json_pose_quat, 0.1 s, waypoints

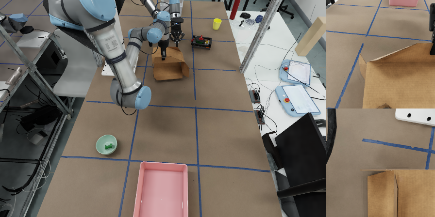R 350 -113 186, -2 4 -100, -15 99 4, 4. L 445 40 189, 11 -70 -71, -99 -16 0, 0. Camera 413 -1115 1010, -4 57 -82, 100 6 0
{"right": {"position": [0.350, -0.113, 0.186], "rotation": [0.007, 0.076, -0.997, -0.019], "gripper": 0.004}, "left": {"position": [0.445, 0.040, 0.189], "rotation": [0.248, 0.702, -0.600, 0.293], "gripper": 0.000}}

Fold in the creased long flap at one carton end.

{"right": {"rotation": [0.008, 0.075, -0.997, -0.018], "gripper": 0.000}, "left": {"position": [0.430, 0.049, 0.193], "rotation": [0.247, 0.700, -0.601, 0.295]}}
